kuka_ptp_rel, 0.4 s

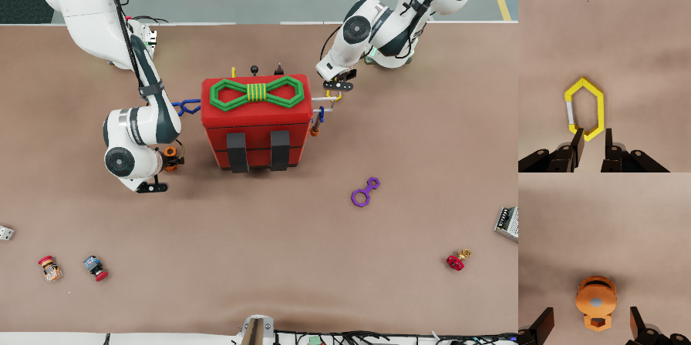R joints 44 32 -25 -110 22 118 2, 478 -310 53, -35 -2 -94, 8 -100 -1, 83. L joints -62 -9 10 -165 -14 144 -32, 158 278 79, -27 4 -96, -14 -99 0, 27. Camera 863 31 1039, -33 -2 -94, -1 100 -2

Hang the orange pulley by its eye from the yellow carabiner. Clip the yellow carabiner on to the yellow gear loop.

R: PTP_REL {A1 0.02, A2 0.99, A3 0.36, A4 -0.65, A5 0.72, A6 1.48, A7 -0.48}
R: GRIP(83.8)
L: PTP_REL {A1 -1.17, A2 4.12, A3 -0.76, A4 -0.37, A5 -4.46, A6 4.25, A7 2.85}
L: GRIP(26.9)
